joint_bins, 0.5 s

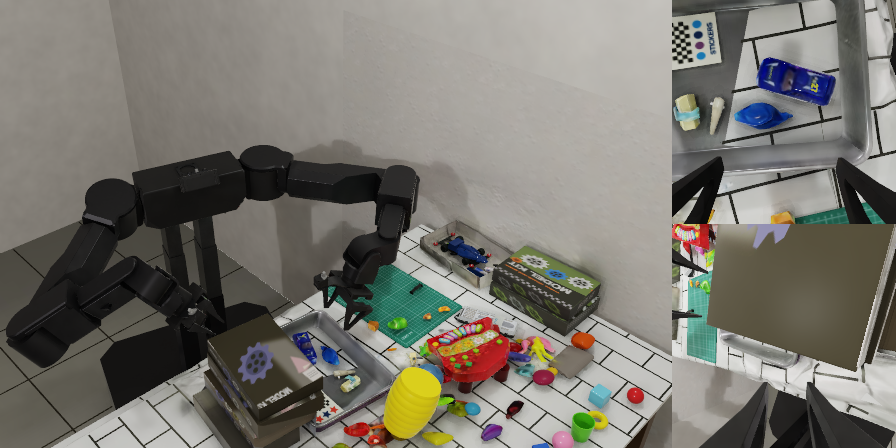R joints -69 39 50 -122 -107 -62 65, 515 -81 156, 22 64 -74, 28 -77 -58, 29. L joints 87 -52 -85 89 92 -48 -70, 552 200 105, 2 -42 -91, -100 -8 1, 87. Torso joints 160. Base. Camera 1679 -367 1225, -74 37 -56, 45 89 0

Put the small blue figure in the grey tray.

128 128 128 128 128 128 128 76 138 123 120 130 131 125 131 223 128 128 128 128
